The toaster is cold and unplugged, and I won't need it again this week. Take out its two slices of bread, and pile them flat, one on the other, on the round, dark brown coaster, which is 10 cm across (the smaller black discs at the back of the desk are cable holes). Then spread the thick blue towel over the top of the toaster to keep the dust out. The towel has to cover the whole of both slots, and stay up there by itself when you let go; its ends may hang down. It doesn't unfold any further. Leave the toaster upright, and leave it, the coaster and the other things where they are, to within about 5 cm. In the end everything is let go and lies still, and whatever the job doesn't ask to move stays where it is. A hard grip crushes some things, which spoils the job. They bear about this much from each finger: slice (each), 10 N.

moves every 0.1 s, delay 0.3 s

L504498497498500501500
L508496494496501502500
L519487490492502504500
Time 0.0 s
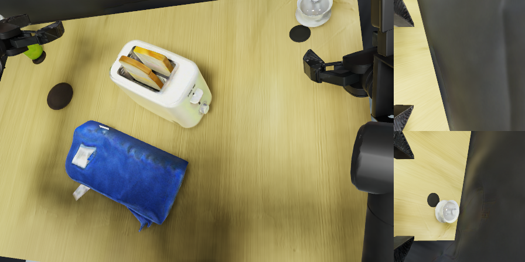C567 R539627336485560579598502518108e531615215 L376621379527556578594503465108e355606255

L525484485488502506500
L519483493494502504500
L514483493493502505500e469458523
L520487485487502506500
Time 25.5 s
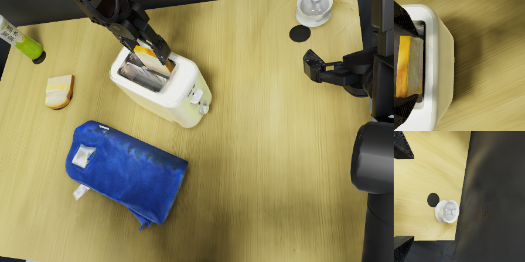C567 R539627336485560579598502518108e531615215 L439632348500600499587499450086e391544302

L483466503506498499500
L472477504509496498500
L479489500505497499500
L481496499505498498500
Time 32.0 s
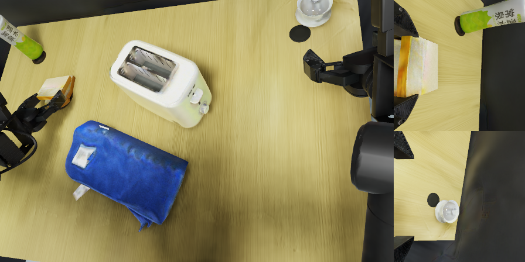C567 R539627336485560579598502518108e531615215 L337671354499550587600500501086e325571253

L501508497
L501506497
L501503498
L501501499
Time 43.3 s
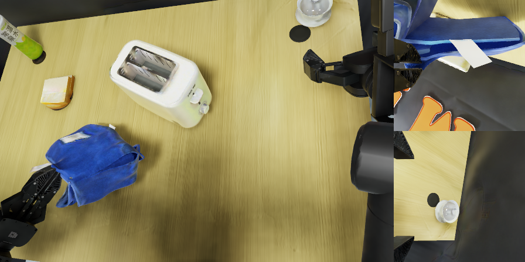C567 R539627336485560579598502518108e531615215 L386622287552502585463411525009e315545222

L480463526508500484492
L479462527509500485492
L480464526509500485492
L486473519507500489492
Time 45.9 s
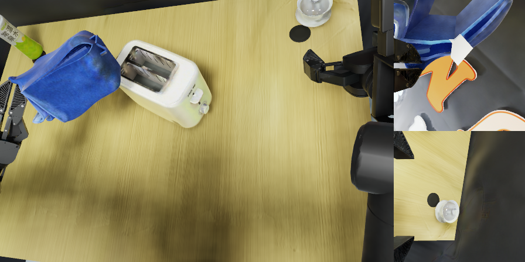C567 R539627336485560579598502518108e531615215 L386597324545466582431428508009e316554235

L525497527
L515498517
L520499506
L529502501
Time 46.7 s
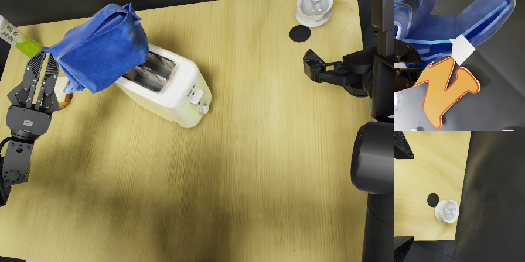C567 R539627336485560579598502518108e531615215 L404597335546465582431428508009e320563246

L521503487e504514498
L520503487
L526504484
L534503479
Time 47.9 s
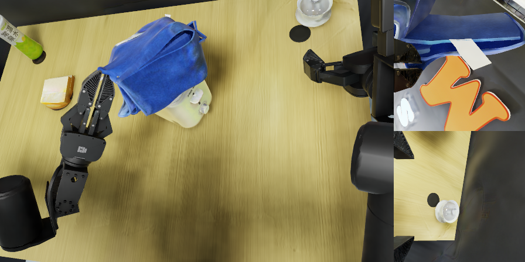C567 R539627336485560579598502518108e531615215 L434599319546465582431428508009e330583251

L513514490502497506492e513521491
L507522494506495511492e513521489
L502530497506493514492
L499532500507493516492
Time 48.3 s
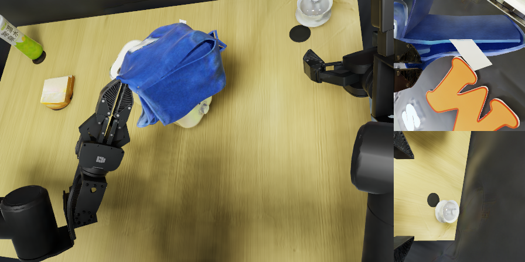C567 R539627336485560579598502518108e531615215 L443602314546464581437422501009e337591251

L494530502507494515492
L490530505507494515492
L486529507506494514492
L485527507505495513492
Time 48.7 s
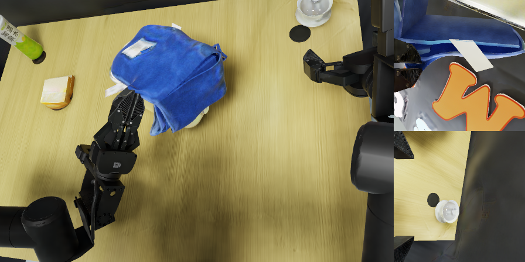C567 R539627336485560579598502518108e531615215 L442612315545464582453413488009e340596250

L484521508502497510492
L484516508500498507492
L487511507499499504492e494497494
L489509506498499503492e494497494
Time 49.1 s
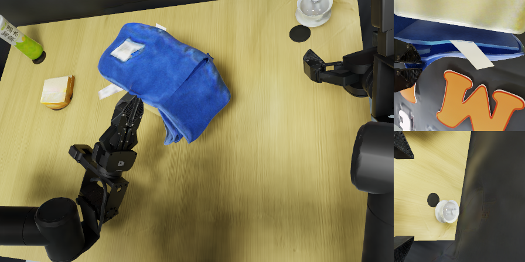C567 R539627336485560579598502518108e531615215 L436622318546467582470407479009e341597249

L489508505498499503492
L490508504499499503492
L492506504
L493505504499499502492
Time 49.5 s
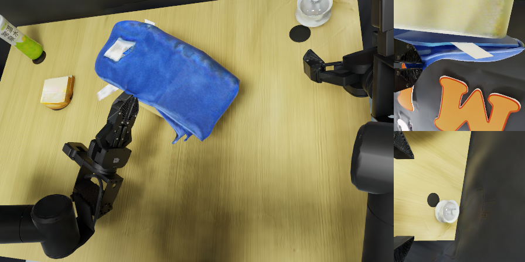C567 R539627336485560579598502518108e531615215 L432625321547470583474405481009e339595248

L495503503
L495503503
L494504504499500501492
L494504504
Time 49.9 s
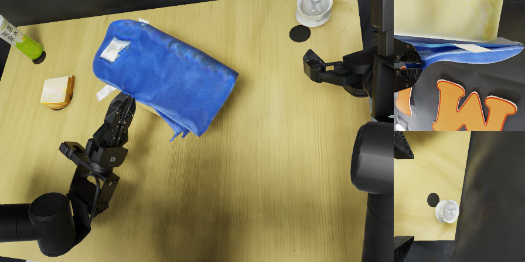C567 R539627336485560579598502518108e531615215 L429627322547472584476405481009e337594248

L496502502
L498501500
L499501500
hold
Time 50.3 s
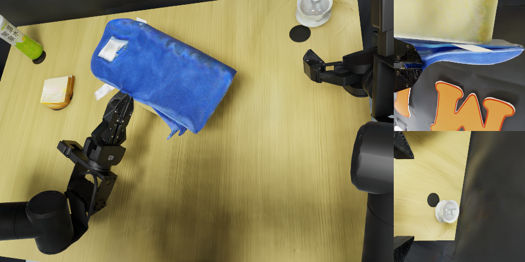C567 R539627336485560579598502518108e531615215 L428628323547473584477404482009e337593248

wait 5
L499501500500499501540
L499501500500499501540
L501501499499500500540
L501506499498501500540
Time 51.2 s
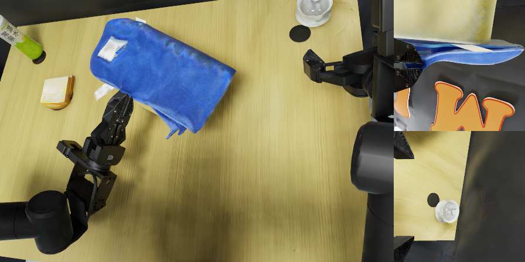C567 R539627336485560579598502518108e531615215 L427628323546473584478404481015e337593248

L500510496497501501540
L498514493496500502540
L492519481494500502540
L485523471493500502531
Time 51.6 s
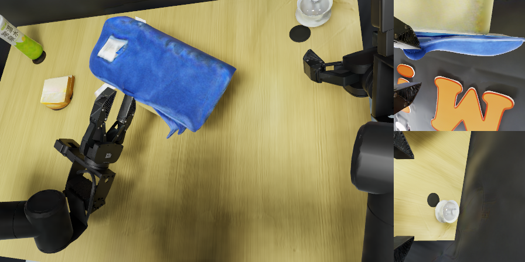C567 R539627336485560579598502518108e531615215 L427622323546467583476406476071e336593247

L482514466495500502520
L485492471500500500508
L491495482
L492486484
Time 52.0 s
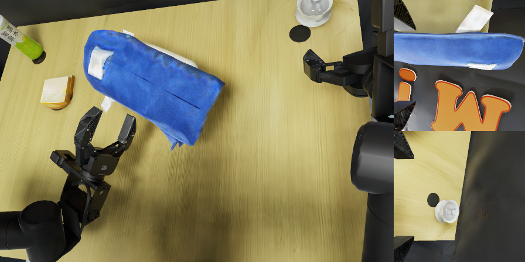C567 R539627336485560579598502518108e531615215 L422628315546473584478404481107e333591244

L490473481
L490476481
L493483486
L497492493
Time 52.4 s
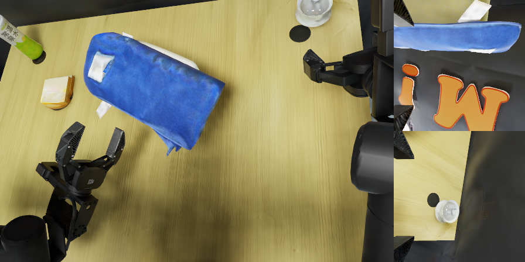C567 R539627336485560579598502518108e531615215 L418621307546473584478404481109e329586241

L500498497
hold
hold
hold
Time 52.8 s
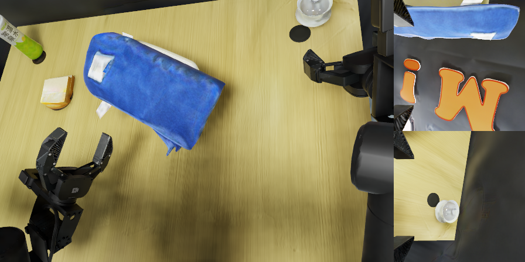C567 R539627336485560579598502518108e531615215 L416616304546473585478404482109e325581239

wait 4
L502510504498501503464
L505519507496501505464
L507526512495501507468
L508530514494501508484
L506525513495501508500
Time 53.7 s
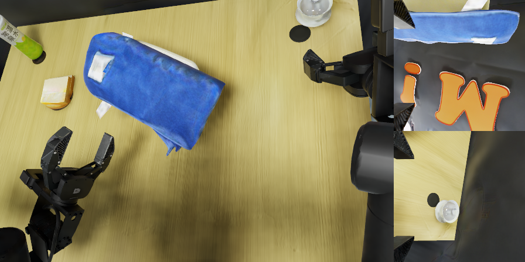C567 R539627336485560579598502518108e531615215 L417621305548478585482403485088e326582239

L507525513495501508500
L508528515494501508500
L506523513496500506500
L507513516498500504500
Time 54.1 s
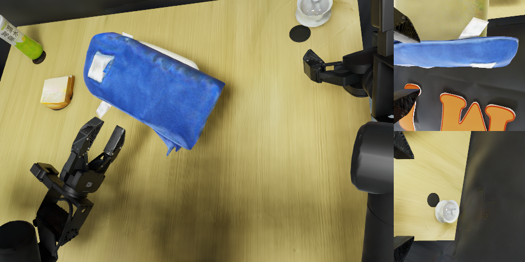C567 R539627336485560579598502518108e531615215 L421633310551492586493400495072e328585242

L509508517499500503500
L507502514e505506502
L506499513e503505500
L505500511
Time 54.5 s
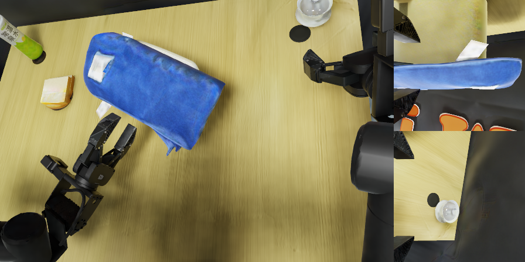C567 R539627336485560579598502518108e531615215 L424641315552501586500400501072e331588244

L505499511
L504499510
L503498509
L503498508
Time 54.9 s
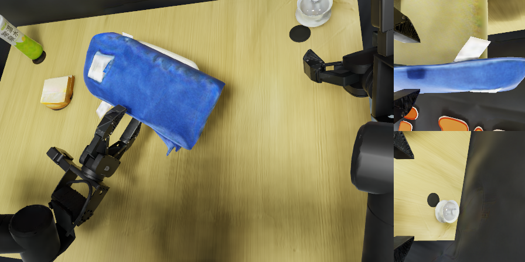C567 R539627336485560579598502518108e531615215 L426641319552501586500400500072e333590245

L504498508
L504498509
L503498507
L501499505
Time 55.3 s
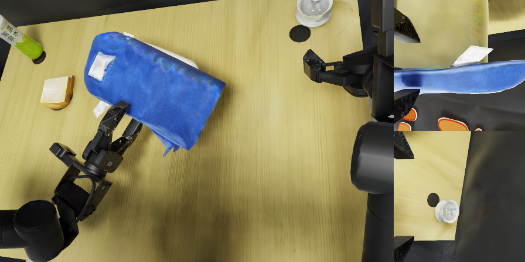C567 R539627336485560579598502518108e531615215 L428641321552500586500400500072e334591247

L500499503
L499499503
L499498503
L499498503
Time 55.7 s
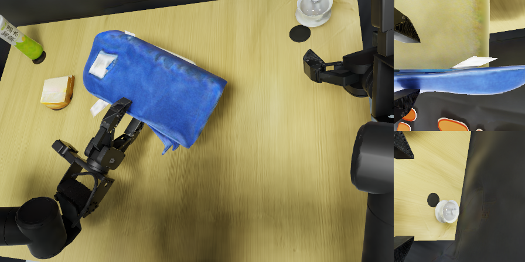C567 R539627336485560579598502518108e531615215 L429641323552500586500400500072e334591247

L499499502
hold
hold
hold
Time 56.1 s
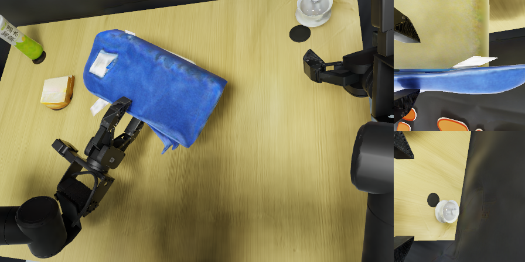C567 R539627336485560579598502518108e531615215 L429640323552500586500400500072e334591247

hold
hold
hold
hold
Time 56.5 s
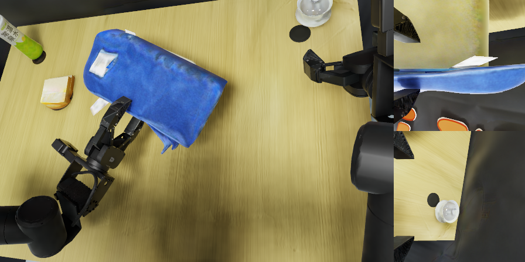C567 R539627336485560579598502518108e531615215 L428640323552500586500400500072e334591248

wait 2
L501500502497500501500
L503500504495500502500
L504500505494500503500
L504500505493500504500
L504500505493500505500
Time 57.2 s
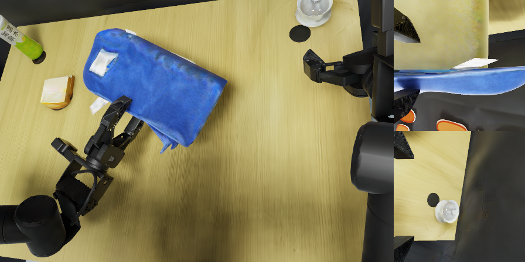C567 R539627336485560579598502518108e531615215 L429641324551504586502400503072e334590248

L505501505493500504500
L505501504493500503500
L504501503494500503500
L502501501497500502500
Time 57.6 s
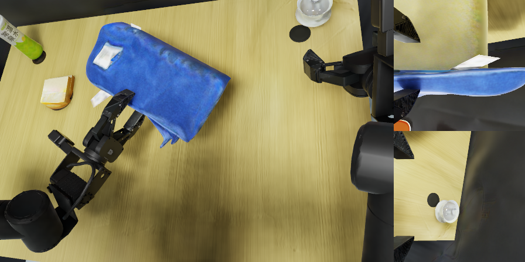C567 R539627336485560579598502518108e531615215 L430641327551515585508401513073e333588250

hold
L501502498
L501502498
L500502498
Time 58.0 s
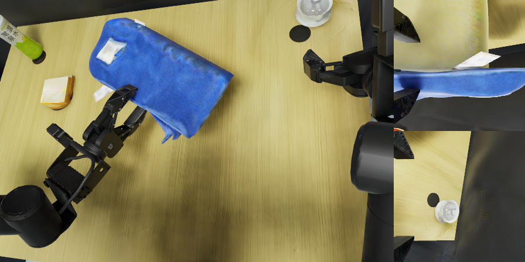C567 R539627336485560579598502518108e531615215 L431640328550520584510402517073e333587252

L500502498
L501502499
L501502499
hold
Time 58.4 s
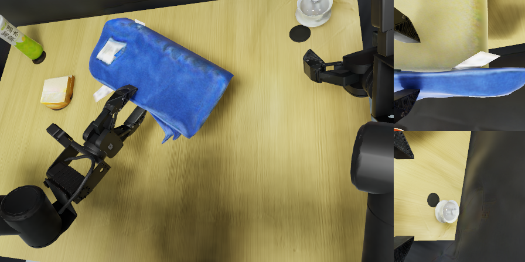C567 R539627336485560579598502518108e531615215 L431640328550520584510402517073e333587252

hold
hold
hold
hold
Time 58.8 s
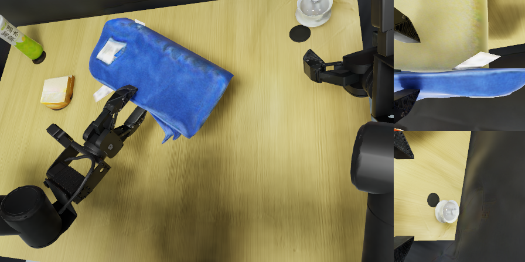C567 R539627336485560579598502518108e531615215 L431641328550520584510402518073e333587252

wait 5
L500499499499500500535
L500497499499500500535
L500490501501500500527
L500485503502500500511
L497485499
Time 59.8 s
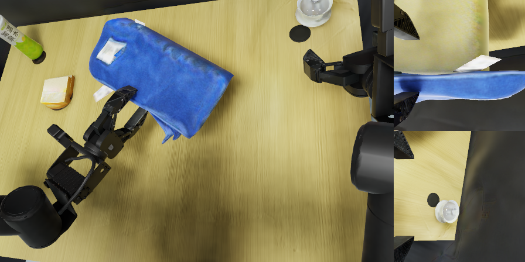C567 R539627336485560579598502518108e531615215 L431642327550523584511403520098e333587252

L494486495
L488488484
L484489476
L489494482
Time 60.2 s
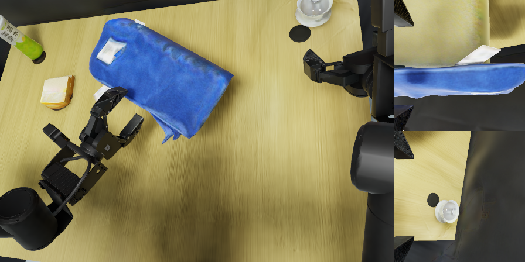C567 R539627336485560579598502518108e531615215 L430638326550522584511402519109e331585250

L491492486
L491488486
L490490485
L492490489
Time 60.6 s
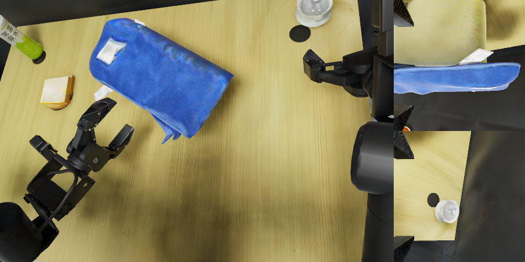C567 R539627336485560579598502518108e531615215 L426635318550522584511402519109e327581246

L494491492
L495492494
L496492495
L496492496
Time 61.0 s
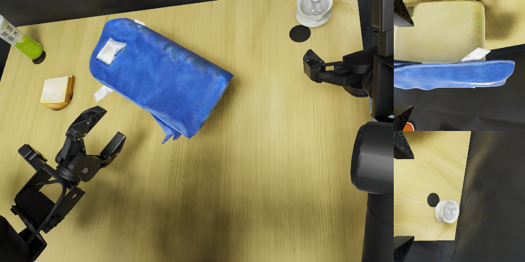C567 R539627336485560579598502518108e531615215 L422633313550522584512403519109e324577243

L496492496
L496493495
L497493496
L499494499
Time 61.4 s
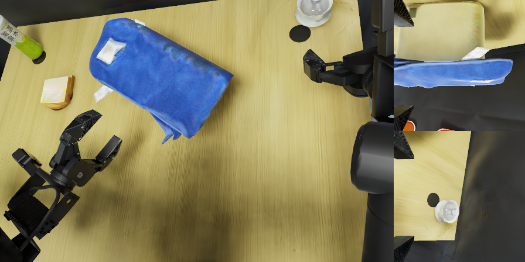C567 R539627336485560579598502518108e531615215 L421631311550522584511403519109e323575241

L499495501
L500495502
L500495502
L500495502
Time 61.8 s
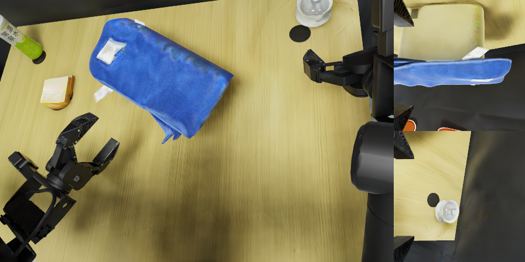C567 R539627336485560579598502518108e531615215 L420630309550522584511402519109e322574241

L500496502
L499497501
L499498501
hold
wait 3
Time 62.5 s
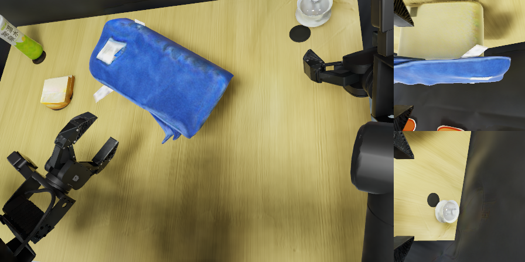C567 R539627336485560579598502518108e531615215 L420630310550521584511402518109e322574241

hold
hold
hold
hold
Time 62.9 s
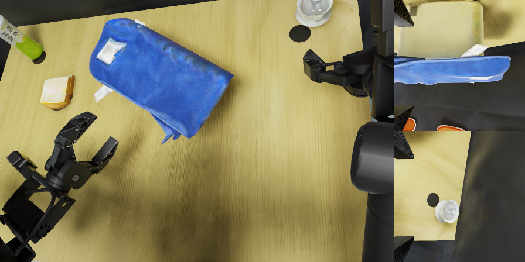C567 R539627336485560579598502518108e531615215 L420630310550521584511402518109e322574241

hold
hold
hold
hold
